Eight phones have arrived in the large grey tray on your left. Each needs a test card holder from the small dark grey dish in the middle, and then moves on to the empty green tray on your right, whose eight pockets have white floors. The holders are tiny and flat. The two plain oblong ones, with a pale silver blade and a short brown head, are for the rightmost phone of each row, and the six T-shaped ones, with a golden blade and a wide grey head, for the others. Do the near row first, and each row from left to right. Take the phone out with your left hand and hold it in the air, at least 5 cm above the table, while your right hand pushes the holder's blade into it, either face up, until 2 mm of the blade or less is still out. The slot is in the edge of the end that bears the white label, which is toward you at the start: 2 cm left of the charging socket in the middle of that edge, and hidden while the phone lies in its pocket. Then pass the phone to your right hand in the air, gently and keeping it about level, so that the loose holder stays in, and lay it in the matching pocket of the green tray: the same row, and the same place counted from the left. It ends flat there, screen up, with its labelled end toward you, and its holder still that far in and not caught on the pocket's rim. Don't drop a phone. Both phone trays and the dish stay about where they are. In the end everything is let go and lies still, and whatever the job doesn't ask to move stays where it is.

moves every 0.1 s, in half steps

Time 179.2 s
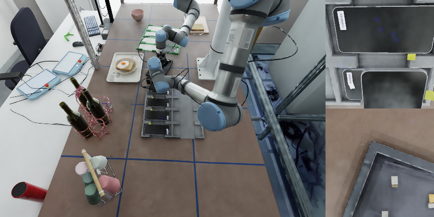C555 R497749527500600500400500498016 L491732465503594535400501505076

R502502500500500500491
R502502500500500500491
hold
R504496504
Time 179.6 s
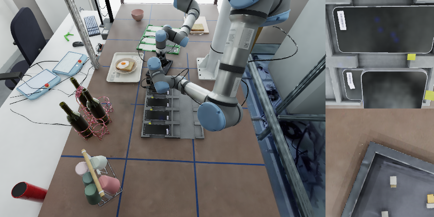C555 R497749527499600500400499498007 L491732465503594535400501505076

R504496504
R504496504
R504498504
R502498502
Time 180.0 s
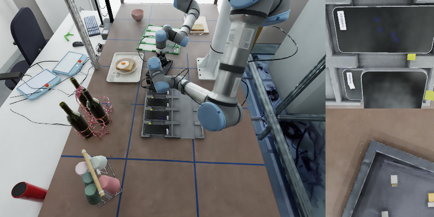C555 R497749528500600500400500498007 L491732465503594535400501505076

hold
hold
hold
hold
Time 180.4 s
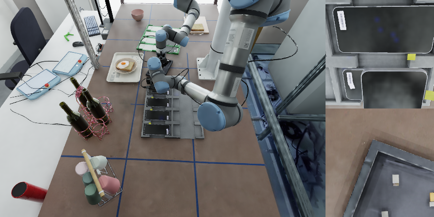C555 R498749528500600500400500498007 L491732465503594535400501505076

hold
R498488500
R498478500
R497454490
R498432480
R499422444500502500500
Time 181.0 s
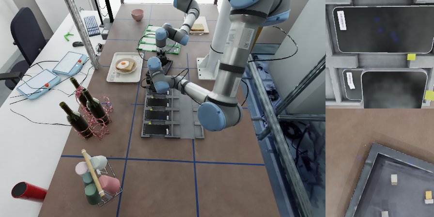C555 R497744527500600500400500498007 L491732465503594535400501505076

R499414406500506500500
R501416377500508500500
R501418361500508500500
R506434369502508500500
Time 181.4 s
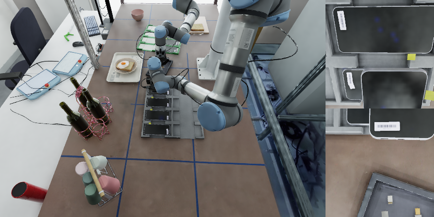C555 R497734514500600500400500501007 L491732465503594535400501505076

R505444379502506500500
R503462407
R501476430
R501488450
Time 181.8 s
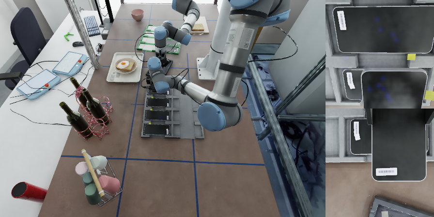C555 R497728502501600500400501503007 L491732465503594535400501505076

R501494464
R501498472
R500500476
R500500482
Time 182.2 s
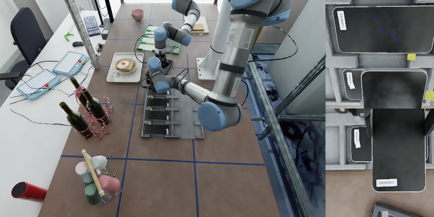C555 R497728499501600501400501503007 L491732465503594535400501505076

R501502488
R501502492
R501502494
R502502496
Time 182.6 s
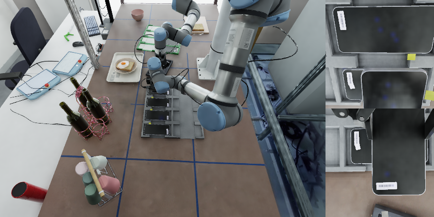C555 R497728498501600501400501503007 L491732465503594535400501505076

R502502496
hold
hold
hold
hold
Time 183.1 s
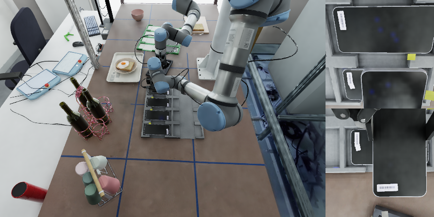C555 R497728497500600501400500503007 L491732465503594535400501505076

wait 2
R498502496
R495506490
R497506486
R497504484
R499502486
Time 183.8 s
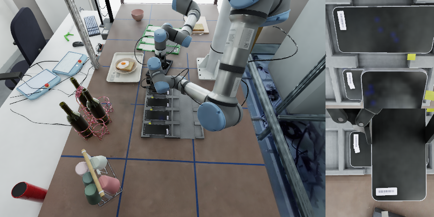C555 R497729496500600501400500503007 L491732465503594535400501505076

R499500490
R499500494
hold
hold
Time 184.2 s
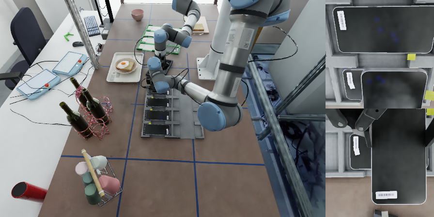C555 R497729495500600501400500503007 L491732465503594535400501505076

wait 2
R500500498
R500500496
R499500492
R501500490
R501500488
R501500488
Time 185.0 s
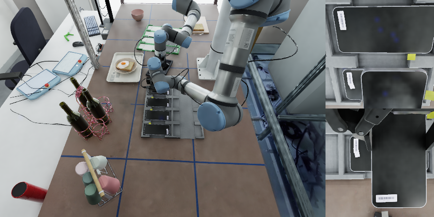C555 R497729494500600501400500503007 L491732465503594535400501505076

R499500488
R499500488
R499500492
R499500494
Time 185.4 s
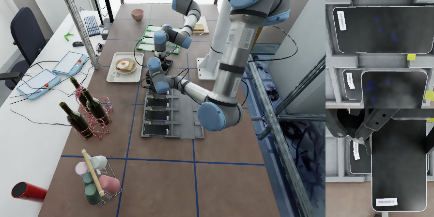C555 R497729492500600501400500503007 L491732465503594535400501505076

R500500496
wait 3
R501500512
R502500526
R501508558
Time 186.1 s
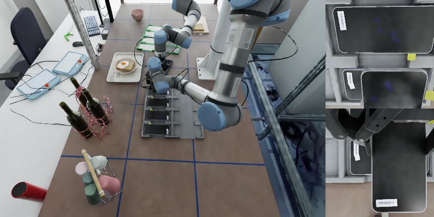C555 R497729493500600501400500503007 L491732465503594535400501505076

R503516592500498500500
R499526619500496502500
R497534637498494502500
R500540647498494502500
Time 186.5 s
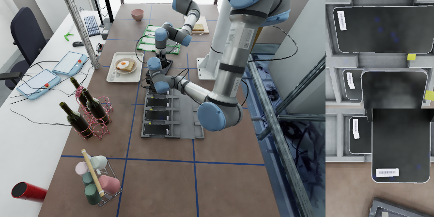C555 R497732505500600501400500502007 L491732465503594535400501505076

R500542651498494500500
R499550639498494500500
R500556625500494500500
R499566593
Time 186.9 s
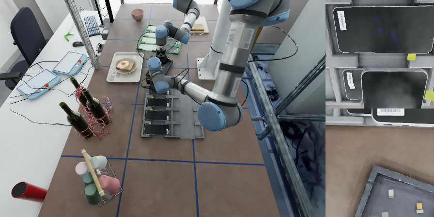C555 R497738521499600500400499499007 L491732465503594535400501505076

R500572562
R499562536
R498552522
R499540514
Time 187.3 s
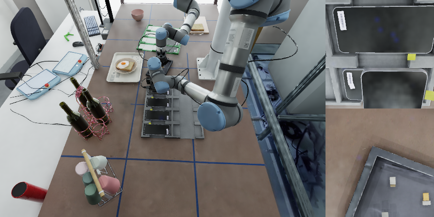C555 R497744527499600500400499498007 L491732465503594535400501505076

R501530508
R501520506
R500514504
R500508504
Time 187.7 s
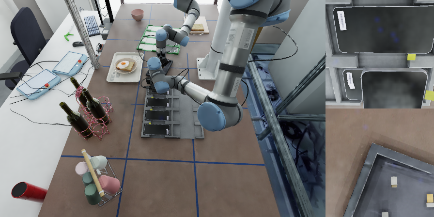C555 R497748527499600500400499498007 L491732465503594535400501505076

R500506504
R500504504500500500509
R500502504500500500509
R500502504500500500509
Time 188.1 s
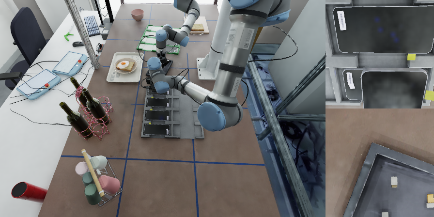C555 R497748527499600500400499498010 L491732465503594535400501505076

R500502504500500500509
hold
hold
R500486498
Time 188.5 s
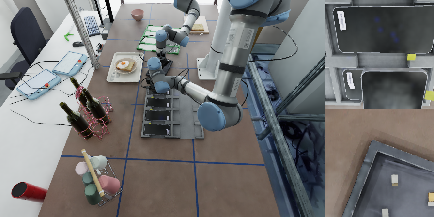C555 R497748528499600500400499498016 L491732465503594535400501505076

R500472498
R500464498
R500458500
R498466500
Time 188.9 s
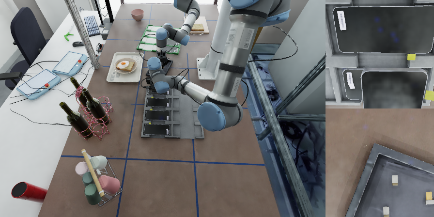C555 R498746527499600500400499498016 L491732465503594535400501505076

R496476502
R498486502
R498492502
R498496500
